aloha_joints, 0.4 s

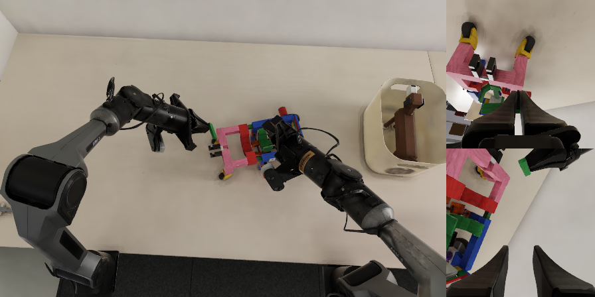R joints 28 74 -37 -57 -9 -49, 315 -93 210, 71 51 -49, 26 46 85, 26. L joints -17 106 -66 -57 50 -91, 350 69 131, 13 -68 -72, 92 36 -16, 4. Camera -3 0 878, 37 2 -93, 6 -100 0
[-0.294, 1.852, -1.146, -1.004, 0.871, -1.580, 0.04, 0.492, 1.293, -0.638, -0.999, -0.149, -0.855, 0.27]

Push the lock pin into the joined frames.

[-0.392, 1.824, -1.158, -1.105, 0.869, -1.664, 0.00, 0.584, 1.387, -0.649, -1.128, -0.294, -1.046, 0.27]
